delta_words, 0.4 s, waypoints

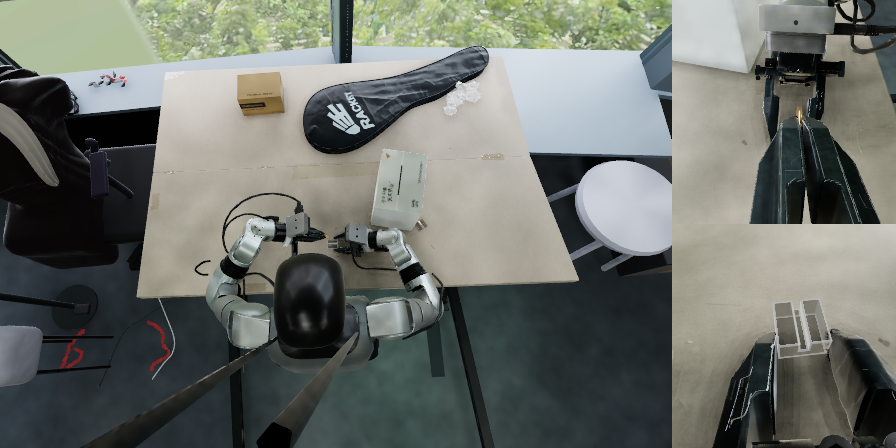R -10 983 269, -89 46 3, 4 1 100, 28. L -50 890 266, 89 45 5, 5 0 -100, 2. Camera 994, -1 95 32, 100 1 0

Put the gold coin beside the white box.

R right 0 open 28 L right 7 down 2 away 8 ccw 1 close 2
